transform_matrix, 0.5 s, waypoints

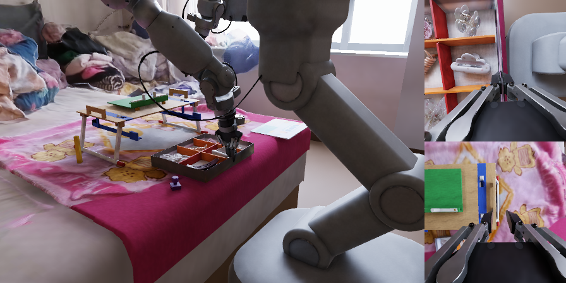R 547 -136 256, 35 0 -94, 0 -100 0, 31. L 160 73 25, 2 -27 -96, -100 -7 0, 2. Camera -461 948 466, 59 -73 -33, -78 -63 0
right matrix: 0.938 0.000 0.347 0.547 0.000 -1.000 -0.002 -0.136 0.347 0.002 -0.938 0.256; gripper: 0.031
left matrix: 0.066 -0.998 0.018 0.160 -0.960 -0.068 -0.272 0.073 0.272 0.000 -0.962 0.025; gripper: 0.002

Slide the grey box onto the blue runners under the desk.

right matrix: 0.938 -0.001 0.348 0.547 0.000 -1.000 -0.002 -0.136 0.348 0.001 -0.938 0.256; gripper: 0.032
left matrix: 0.010 -1.000 0.007 0.197 -0.962 -0.011 -0.274 0.078 0.274 -0.005 -0.962 0.125; gripper: 0.000
